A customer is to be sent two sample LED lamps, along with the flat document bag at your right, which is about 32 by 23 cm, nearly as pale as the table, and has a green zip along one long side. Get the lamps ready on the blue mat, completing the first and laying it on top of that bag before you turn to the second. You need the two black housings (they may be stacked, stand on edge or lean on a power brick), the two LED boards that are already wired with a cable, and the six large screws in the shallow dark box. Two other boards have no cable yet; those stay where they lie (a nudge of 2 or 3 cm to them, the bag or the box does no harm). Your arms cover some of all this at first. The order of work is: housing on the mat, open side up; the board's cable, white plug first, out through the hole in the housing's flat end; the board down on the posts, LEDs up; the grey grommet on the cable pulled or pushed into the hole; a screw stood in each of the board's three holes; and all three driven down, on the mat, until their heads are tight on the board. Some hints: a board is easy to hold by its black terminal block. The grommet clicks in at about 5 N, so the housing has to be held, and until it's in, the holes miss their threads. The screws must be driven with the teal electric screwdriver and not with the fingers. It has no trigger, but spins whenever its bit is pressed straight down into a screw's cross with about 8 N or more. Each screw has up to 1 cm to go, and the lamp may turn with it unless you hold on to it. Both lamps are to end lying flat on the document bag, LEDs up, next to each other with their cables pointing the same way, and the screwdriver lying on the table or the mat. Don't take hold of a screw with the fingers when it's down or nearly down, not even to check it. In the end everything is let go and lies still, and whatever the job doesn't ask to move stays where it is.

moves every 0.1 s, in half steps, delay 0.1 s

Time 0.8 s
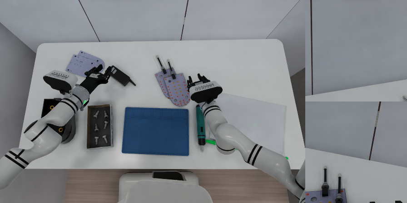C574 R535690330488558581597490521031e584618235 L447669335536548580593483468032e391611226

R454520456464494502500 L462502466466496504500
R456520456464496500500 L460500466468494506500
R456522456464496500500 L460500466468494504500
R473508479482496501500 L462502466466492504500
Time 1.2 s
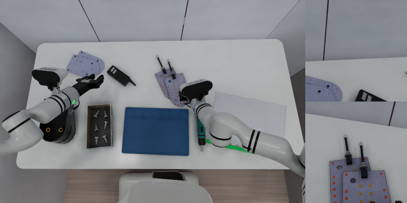C574 R526696319485578560597499525031e583610247 L440671327532568566595476478032e383591234

R496496504 L457498472468492506500
R504500502 L476492489471462481500
L488488509474428455500
L500500500473418445500
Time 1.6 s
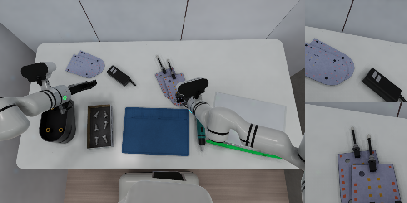C574 R524697318484581557596500526031e582608250 L434671322527579554593463507032e382577241

L500506494471418445500
L502504494471418443500
L502506494471418443500
L502504496471418443500
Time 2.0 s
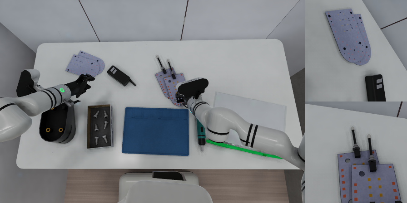C574 R524697318484581557596500526031e582608250 L433671322527579554547440565032e382587236

L502504496471418445500
L502504496471418445500
L504502498473418443500
L504502498473418443500
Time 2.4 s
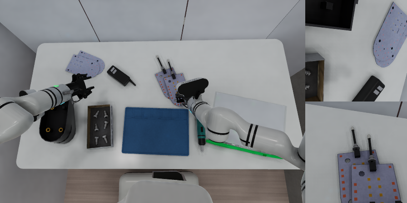C574 R524697318484581557596500526031e582608250 L433671322527580554472453584032e384597232

L502504496473418445500
L502502498473418445500
L504502498473420443500
L489506481469450471500
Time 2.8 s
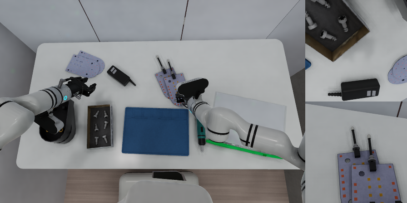C574 R524697318484581557596500526031e582608250 L434671322527579555415493552032e388605230

L472512465466480498500
L461504468466488506500
L461502468466488506500
L459502468468486508500
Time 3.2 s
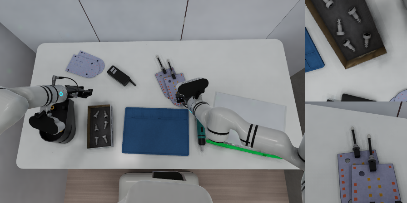C574 R524697318484581557596500526031e582608250 L429674314522590538406509534032e389603236

L462504466468486508500
L462506464467488510500
L462506464467486510500
L464504464467486510500
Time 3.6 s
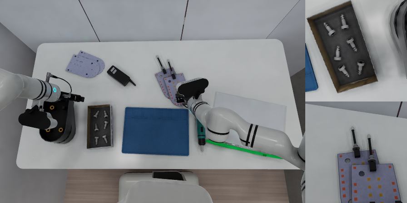C574 R524697318484581557596500526031e582608250 L421675306513598516403510522032e391598245

L464504464467486512500
L467504468471486513500
L475504475475488511500
L481504479480490507500
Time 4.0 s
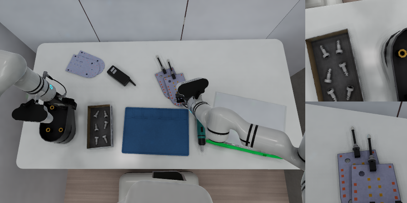C574 R524697318484581557596500526031e582608250 L413677299504600495401505510032e395594253

L490502490490496504500
L492502490492496504500
L491502488490496506500
L488502489490496506500
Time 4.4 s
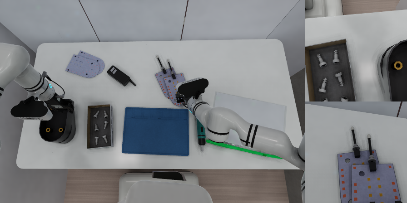C574 R524697318484581557596500526031e582608250 L410677295501599486400502505032e399593257

L490500492492496506500
L490500490492496506500
L492502490492496504500
L492502492492498504500
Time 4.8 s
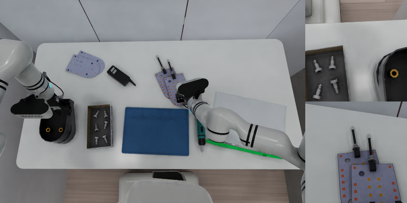C574 R524697318484581557596500526031e582608250 L408677293498598480400499502032e402592259

L496500496
hold
hold
hold
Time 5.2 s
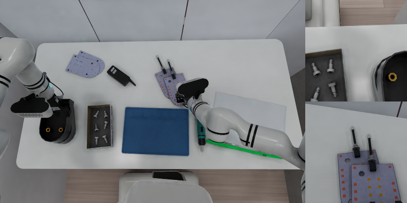C574 R524697318484581557596500526031e582608250 L408678292497597477400497502032e403592260

L496526492502500498500
L493546484
L491548478502500498500
L497538484
L499532488
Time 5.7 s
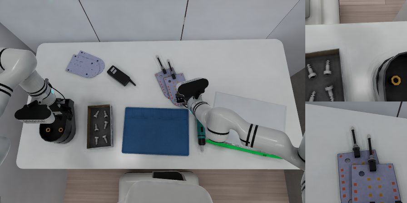C574 R524697318484581557596500526031e582608250 L407685290498598479400498502032e401596257

L500526492
L498520492
L498518494
L498516494
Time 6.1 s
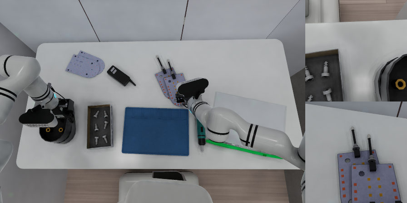C574 R524697318484581557596500526031e582608250 L406690288498598479400499502032e401599256

L498516494
L498516494
L498516496
L498510498
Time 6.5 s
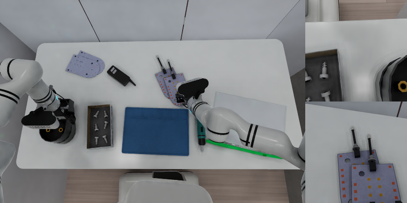C574 R524697318484581557596500526031e582608250 L406693288498598479400499502032e402600255

L498504498
hold
hold
hold
L500502498500500498468
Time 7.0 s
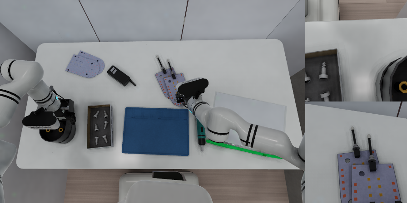C574 R524697318484581557596500526031e582608250 L406693287498598479400499502032e402600255

L500502500500500498468
L500500500500500500481
hold
hold
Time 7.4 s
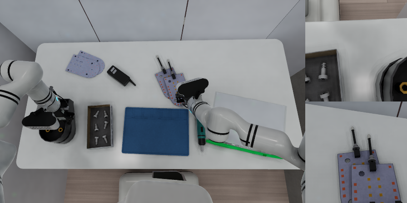C574 R524697318484581557596500526031e582608250 L406694287499598479400499502003e402600255

hold
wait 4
L506470500500496500498
L514442501500494500498
L538450504504484500498
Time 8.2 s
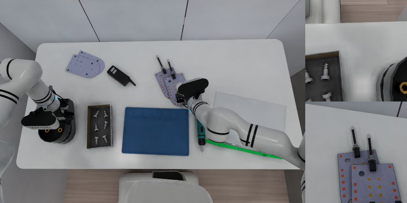C574 R524697318484581557596500526031e582608250 L407690287499598478400499500003e401600255

L560472503506472500498
L556488501504480498498
L558494499502480500498
L568496499502470500498
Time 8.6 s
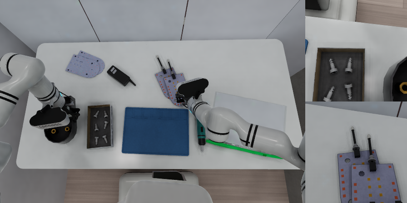C574 R524697318484581557596500526031e582608250 L417684287501598481402498482003e400600255

L560496501504480498498
L556500501504480500498
L566502499502470500498
L560500499502478498498
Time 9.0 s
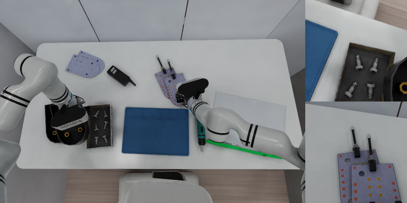C574 R524697318484581557596500526031e582608250 L429684287504599484407497462003e404603255

L560500501502480498498
L568502501502472498498
L562502501502480496498
L558504501502480498498
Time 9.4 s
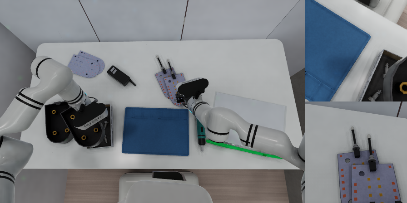C574 R524697318484581557596500526031e582608250 L441684287507599486416498446003e408607256

L566504501502470500498
L562502499502480496498
L562504499500480496498
L568506501500470498498
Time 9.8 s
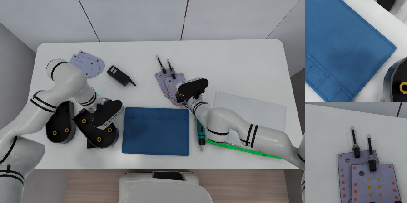C574 R524697318484581557596500526031e582608250 L452685288510599488428499431003e414610256

L562504499500478496498
L560504499502480496498
L568506501502470498498
L564504497500478496498
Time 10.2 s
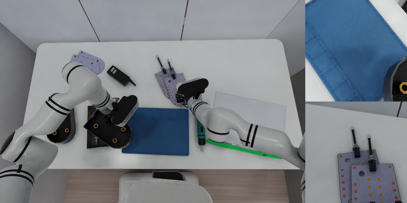C574 R524697318484581557596500526031e582608250 L464687288512599491444500417003e420613257

L564504497500480496498
L568508501500472496498
L562506497498478494498
L560508497498478496498
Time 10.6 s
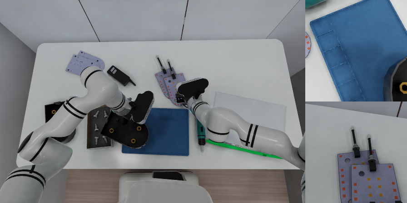C574 R524697318484581557596500526031e582608250 L476688288515599494460501409003e428616256

L568512501498470496498
L564510497498478496498e526500505
L554514497498480496498e518496507
L548516500500480496498
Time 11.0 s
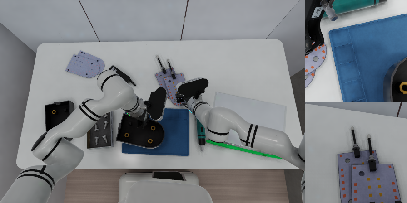C574 R524697318484581557596500526031e582608250 L488691288518598496478500403003e435617256

L546516498500482496498
L542512496498486498498
L524506497498492498498e504490510
L514510499e493488512
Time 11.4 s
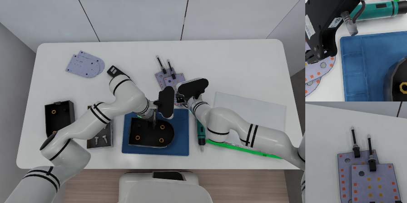C574 R524697318484581557596500526031e582608250 L496693287520598497489500401003e439618256

L504516506502498500498
L506516502
L510514498500496498498
L508514498e498492508
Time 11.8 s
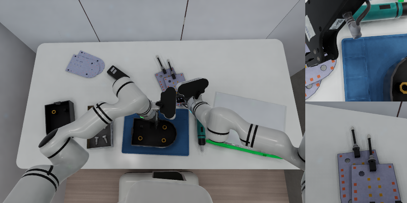C574 R524697318484581557596500526031e582608250 L497696288520598499491500400003e439617257

L506514496498496500498e495488512
L502512504
L506508504
L506504498
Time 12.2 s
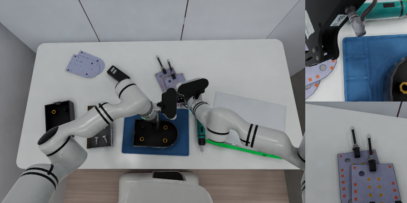C574 R524697318484581557596500526031e582608250 L498699288520598499493500400003e438616258

L506500498
L504500498
L504500498
L504498498
hold
L504506498498498498498
L504512498496496498498
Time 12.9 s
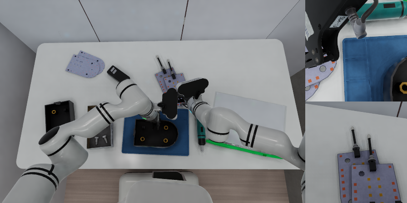C574 R524697318484581557596500526031e582608250 L499700288521598498493500400003e439616258

L502512500
L502510500
L502510500e497486512
L502508500e495484514
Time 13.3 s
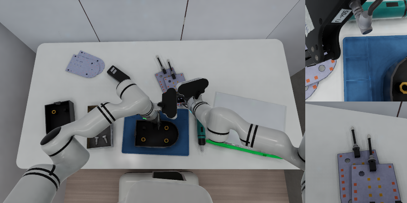C574 R524697318484581557596500526031e582608250 L499702287522598497495498400003e440616258

L494506508
L496506506
L498506502
L500506500
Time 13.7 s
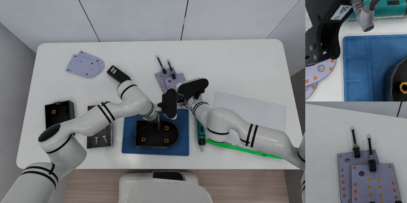C574 R524697318484581557596500526031e582608250 L499703288521598497495498400003e439614259

L502506498e500490510
L500500500
hold
L500498500
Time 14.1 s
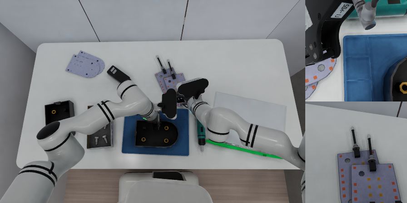C574 R524697318484581557596500526031e582608250 L499704288521598497495498400003e439613260

hold
L500500500500500500524
L498500500500500500524
L498500500500500500517
hold
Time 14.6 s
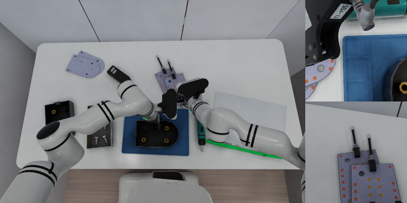C574 R524697318484581557596500526031e581608250 L499704288521598497495498400024e438613260

hold
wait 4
R491504528498500500500 L496480500
R481506555496500500500 L490460502
R481500561 L490460504
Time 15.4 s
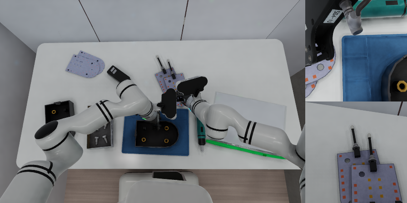C574 R523698321484582555596501526031e579607252 L498701288521598497495498400025e436613261

R483502561498500500500 L468468497500500490500
R479508565494500500500 L447472487499500480500
R481500563 L440480491501498484500
R492506544 L440486489501498484500
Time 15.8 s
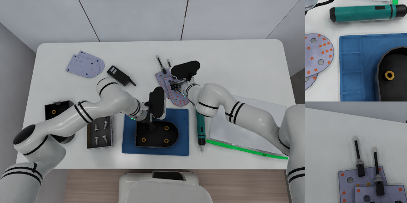C574 R518699333484583553596502527031e569603259 L491695286529596496494498400025e424613258

R495516528 L439486483499500478500
R493518524498502500500 L429492485499496480500
R493516520 L429492485499496478500
R497516518 L431490483499498478500
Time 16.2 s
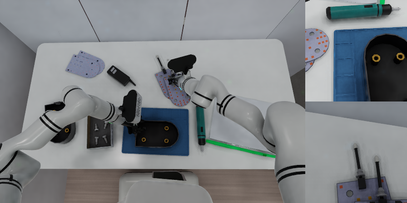C574 R517702338484584552596502526031e561603261 L480692282544590496492499400025e408614248

R497516512 L431492487499496482500
R498508508 L456496492499496488500
R498502504 L464498494498496492500
L468494493498498490500
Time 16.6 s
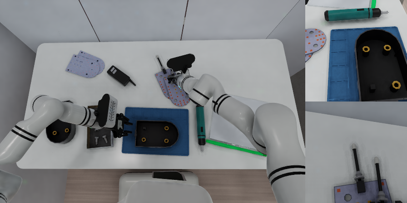C574 R517705340485584552597502526031e557605261 L470690280555584496492500400025e399614238

R496498500 L464498494498496490500
R496498500 L470500495498498492500
L476500495498498494500
L482498497
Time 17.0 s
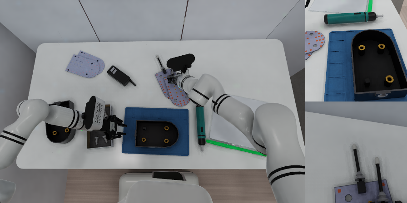C574 R517704340484584552597502526031e557605261 L464689278560579495493500400025e396614234

L484498497500498496500
L484498497
L482500497498498496500
L486498497
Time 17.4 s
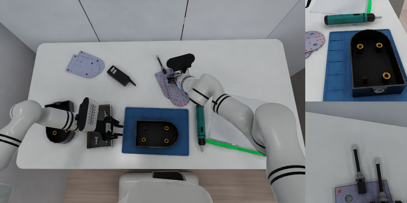C574 R517704340484584552597502526031e557605261 L461688277563578496493500400025e395613232

L492500500
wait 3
R500502500
R500504500
R500506500
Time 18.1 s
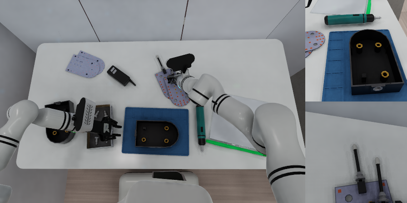C574 R517704340484584552597502526031e557605261 L460688277564577496494499400025e394613231

R500506500
R500506500
R500506500
R500506500
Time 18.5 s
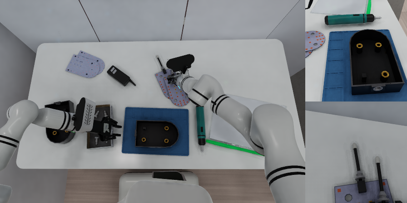C574 R517705341484584552597502526031e556606261 L460688277564577496494499400025e394613231

R500506500
R500508498
R500500500
R500500500
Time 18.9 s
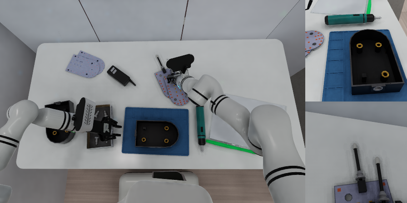C574 R516706341484583553597502526031e555606260 L460688277564577496494499400025e394613231

hold
hold
hold
hold
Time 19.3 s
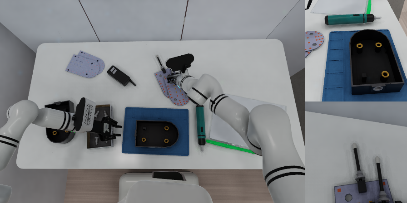C574 R516706341484584552597502526031e555606260 L460688277564577496494499400025e394613231

R500502500502500500470
R500504500502500500470
R500506496500498500482
R500504496500500500489
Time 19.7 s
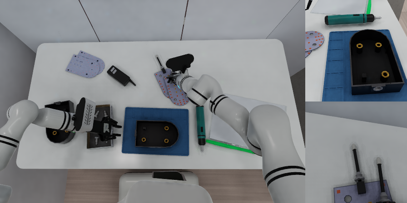C574 R516706342484583553596502527012e555606260 L460688277564577496494499400025e394613231

R502504496500502500489
R502504496498500500489
R502504496
R504504498
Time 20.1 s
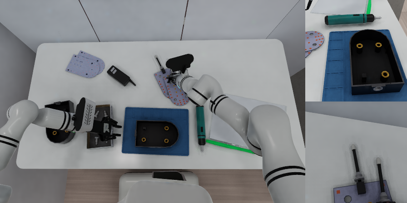C574 R516706342483583553596502527013e555606260 L460688277564577496494499400025e394613231

R504504498
R504504498
R504502498
R504502498
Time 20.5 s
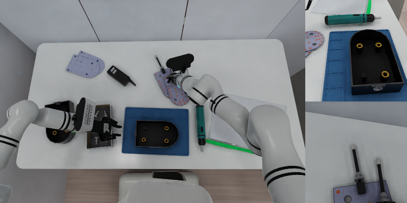C574 R516706342483583553596502527012e555606261 L460688277564577496494499400025e394613231

R502474494
R502446490500498498490
R490438467498478494490
R481450441494466490490
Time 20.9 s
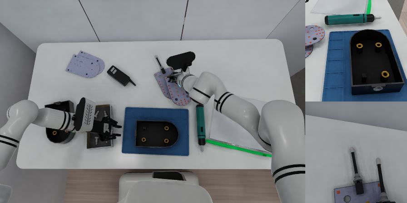C574 R516700339484584551596501529012e561602262 L460688277564577496494499400025e394613231

R479464431492464490490
R479472433492464492490
R488482463496478496490
R488484463498478496490
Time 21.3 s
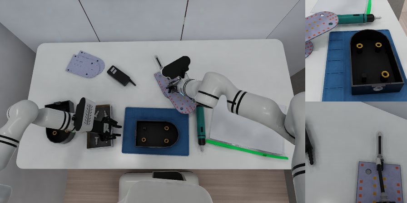C574 R513694326479588542586497550012e570594264 L460688277564577496494499400025e394613231

R484482447496468494490
R484486463498478496490
R488486465498480496490
R485486445496468496490
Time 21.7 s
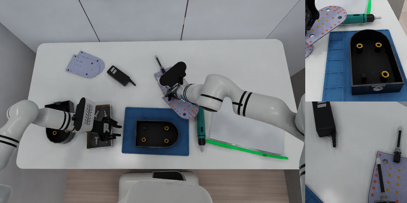C574 R511692317475590535576496565012e573591264 L460688277564577496494499400025e394613231

R486488463498478498490e516496495
R488488463500478498490e514500495
R483488445498470498490
R479490431496464498490
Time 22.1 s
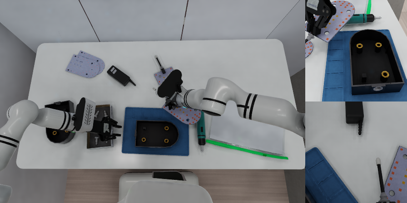C574 R508690306472592528562495579012e575589264 L460688277564577496494499400025e394613231

R483490433496462498490
R481490435498462500490
R479492437498464502490e512502495
R479496433498464502490e512510493
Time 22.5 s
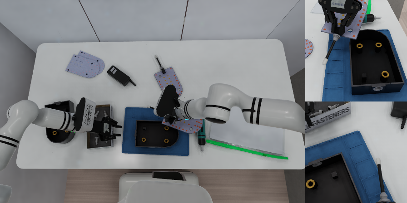C574 R505689292467593516537497593012e577586264 L460688277564577496494499400025e394613231

R481500435498466502490
R486498459498480502490
R489506471500484504490
R487512471500482504490
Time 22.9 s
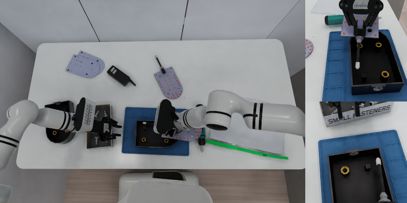C574 R502689281464593507517499598012e578587263 L460688277564577496494499400025e394613231

R490516465498484502490
R489512477500488502490e502526490
R494506490500494502490e507524488
R494508500
